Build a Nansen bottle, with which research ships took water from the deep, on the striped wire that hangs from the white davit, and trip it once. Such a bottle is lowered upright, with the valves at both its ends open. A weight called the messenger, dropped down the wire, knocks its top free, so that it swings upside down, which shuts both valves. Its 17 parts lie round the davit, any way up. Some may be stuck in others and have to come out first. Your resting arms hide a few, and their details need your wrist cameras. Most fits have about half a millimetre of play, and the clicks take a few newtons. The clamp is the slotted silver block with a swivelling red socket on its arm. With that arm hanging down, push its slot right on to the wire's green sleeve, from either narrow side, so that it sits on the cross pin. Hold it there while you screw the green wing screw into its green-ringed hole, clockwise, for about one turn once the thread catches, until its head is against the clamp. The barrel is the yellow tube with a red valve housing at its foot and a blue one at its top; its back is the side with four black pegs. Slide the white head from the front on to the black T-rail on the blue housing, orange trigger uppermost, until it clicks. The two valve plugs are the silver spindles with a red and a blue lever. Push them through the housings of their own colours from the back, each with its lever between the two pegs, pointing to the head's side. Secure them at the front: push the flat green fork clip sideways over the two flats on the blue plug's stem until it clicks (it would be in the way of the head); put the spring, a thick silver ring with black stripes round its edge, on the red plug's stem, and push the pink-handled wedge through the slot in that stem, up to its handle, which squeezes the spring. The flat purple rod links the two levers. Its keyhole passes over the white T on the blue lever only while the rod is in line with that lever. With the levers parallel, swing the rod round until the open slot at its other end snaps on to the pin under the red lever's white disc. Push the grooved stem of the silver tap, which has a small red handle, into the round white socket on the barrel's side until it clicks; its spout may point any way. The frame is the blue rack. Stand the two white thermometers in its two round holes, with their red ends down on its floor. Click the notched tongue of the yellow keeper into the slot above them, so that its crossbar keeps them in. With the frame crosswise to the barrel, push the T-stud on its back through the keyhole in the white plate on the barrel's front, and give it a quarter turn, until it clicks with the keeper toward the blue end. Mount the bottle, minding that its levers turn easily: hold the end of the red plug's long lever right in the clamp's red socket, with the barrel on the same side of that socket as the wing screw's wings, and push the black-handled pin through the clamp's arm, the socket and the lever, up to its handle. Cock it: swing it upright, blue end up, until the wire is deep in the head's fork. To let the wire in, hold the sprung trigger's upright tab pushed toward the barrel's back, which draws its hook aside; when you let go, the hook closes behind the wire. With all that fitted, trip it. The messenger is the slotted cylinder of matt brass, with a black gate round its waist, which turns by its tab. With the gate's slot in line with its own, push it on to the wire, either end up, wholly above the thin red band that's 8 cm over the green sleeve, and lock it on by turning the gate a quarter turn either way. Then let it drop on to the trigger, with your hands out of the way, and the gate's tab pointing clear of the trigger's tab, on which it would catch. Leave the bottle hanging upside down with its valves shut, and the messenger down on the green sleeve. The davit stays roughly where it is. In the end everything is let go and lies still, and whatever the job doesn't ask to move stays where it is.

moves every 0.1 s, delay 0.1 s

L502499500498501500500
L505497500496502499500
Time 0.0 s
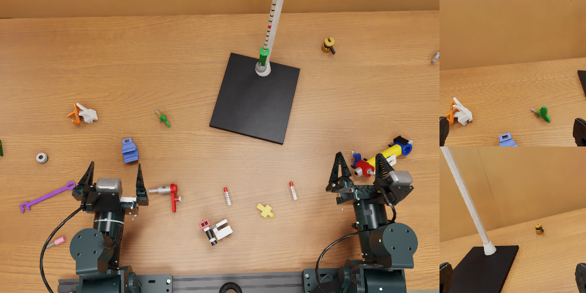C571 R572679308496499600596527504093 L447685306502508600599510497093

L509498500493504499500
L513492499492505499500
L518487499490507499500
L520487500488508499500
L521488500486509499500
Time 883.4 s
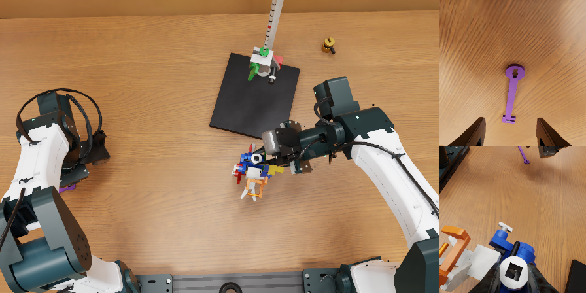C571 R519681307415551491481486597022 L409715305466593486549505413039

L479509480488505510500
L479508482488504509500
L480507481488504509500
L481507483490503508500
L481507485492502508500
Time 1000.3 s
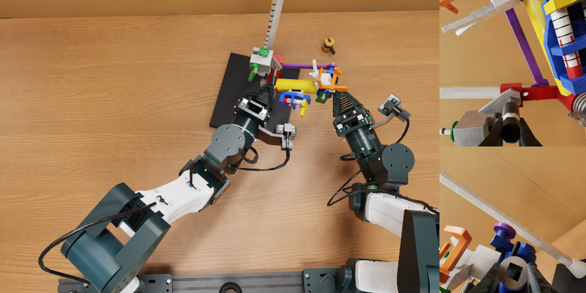C571 R563674342465489593550582528022 L528672344550500586497600502012

R502514496495501502490
R502514496495501502490
R502514497495501502490
R502514497495501502490
R502514497495501502490
R502514496495501502490
R502514497495501502490
R502512497496501502490
R502511498496501502490
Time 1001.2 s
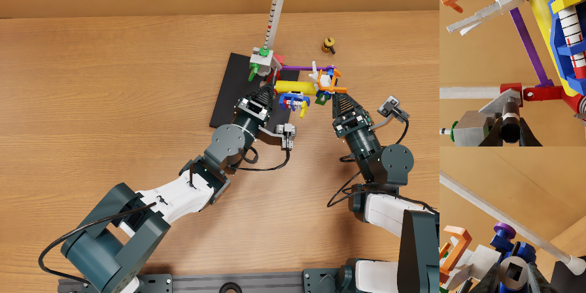C571 R563675342465490593549583527022 L528672344550500586497600502012

R502511498496501502490
R502510498496501501490
R502510498496501501490
R502510498497501501490
R502509498497501501490
R502510498497501501490
R502510498497501501490
R502510498496501501490
R502510498496501501490
R502509498497501501490
R502508498497501501490
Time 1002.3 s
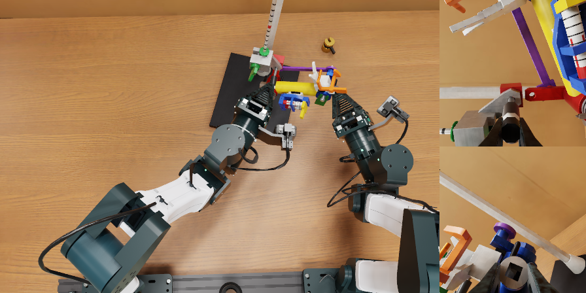C571 R563676342465490593549583527022 L528672344550500586497600502012

R502509498497501501490
R501507500499501503490
R500506501501500506490
R500508501500500506490
R501511501497500505490
R501509500496500503490
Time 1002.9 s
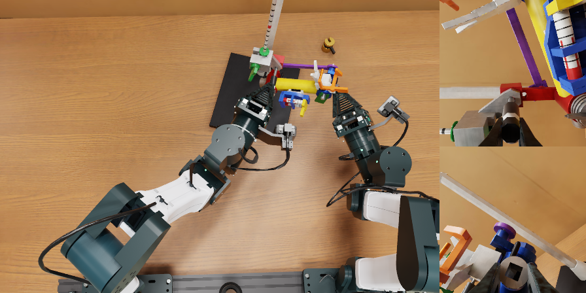C571 R563675343465485593546583530022 L528672344550500586497600502012

R501508499496501502490
R500508499497501502490
R501507499497501501490
R501507499497501501490
R501507499497501501490
R501507499497501501490
R501507499497501501490
R501507499497501501490
R501507499497501501490
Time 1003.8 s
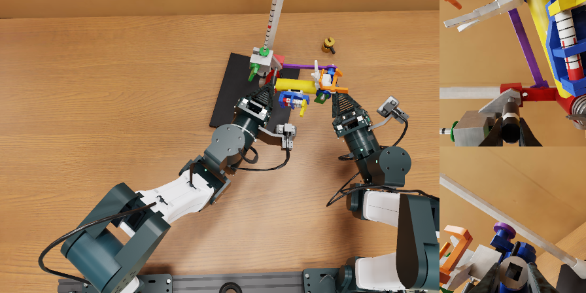C571 R563676343465486593546584530022 L528672344550500586497600502012

R501506499
R501504499
R501503500
R501502499
hold
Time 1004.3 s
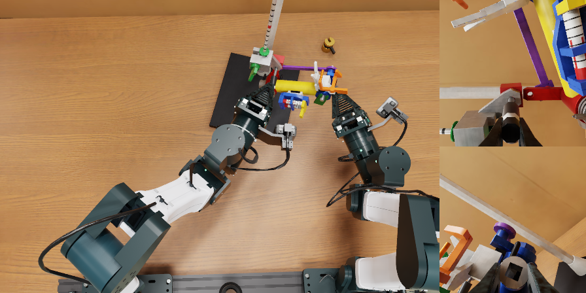C571 R564677342466488593545585528022 L528672344550500586497600502012

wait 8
R500499501
hold
hold
hold
hold
hold
R500498502
R500497502501499500490
R500497502
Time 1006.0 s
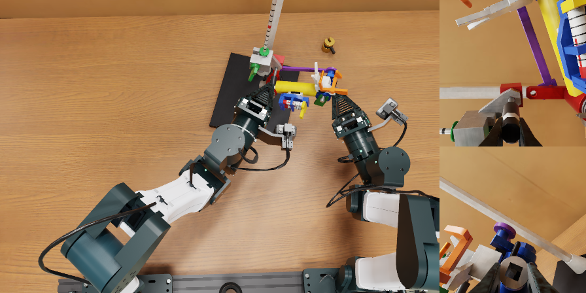C571 R564678342466489593545585526022 L528672344550500586497600502012

R500496502
R499496502
R499496502
R498496502
R499496502
R499496502
R498496502
R499496502
R499496502
R498496502
R498496502
R499496502
R499496502
R499496502
R499496502
R498496502
R498496502
R499496502
R499496502
R499496502
R498496502
R498496502
R499496502
R499496502
R499496503
R499496504502497499490
R500496504502497499490
R500496504502497499490
R500495504
R500494505
R500494505
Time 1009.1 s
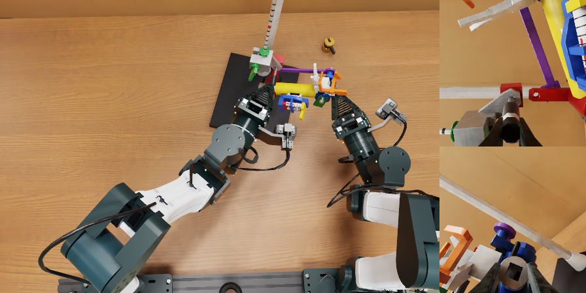C571 R563678342465489593544585527022 L528672344550500586497600502012

R501494505
R501494505
R501494505
R501494505
R501495505
R501495505
R501496503
R500496503
R501496503
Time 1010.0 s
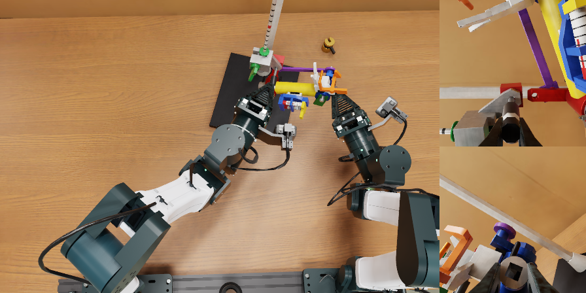C571 R564678343464489593544585527022 L528672344550500586498600502012

R501496503
R501496503
R501496503
R501496503
R500497502
R500498501
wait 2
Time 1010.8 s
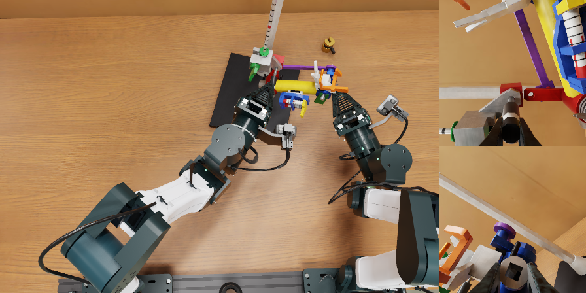C571 R564677343464488592545585529022 L528672344550500586498600502012

hold
hold
R500498501
R500497501500500502490
R500497501
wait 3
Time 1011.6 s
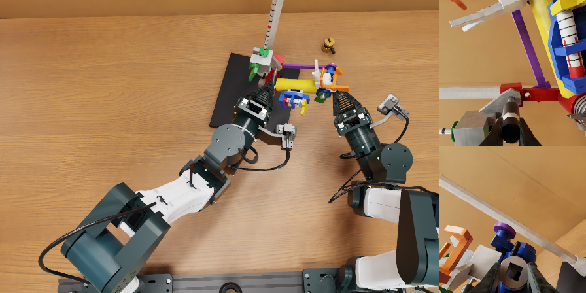C571 R564676344463487592543585529022 L528672344550500586498600502012

hold
R500496501501499501490
R500494501
R500492502501498503490
R500491502501498503490
R501493501501499503490
R501494501
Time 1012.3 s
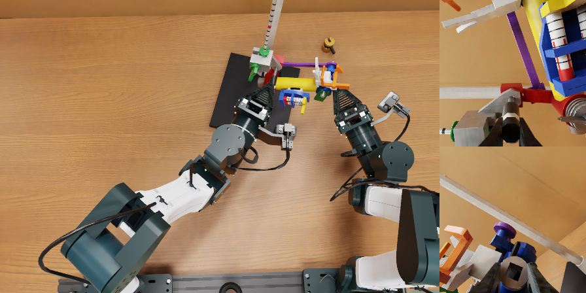C571 R563675344462486591541586530022 L528672344550500586498600502012

R501495501
R501495500
R501495500
R501496500
R501496500
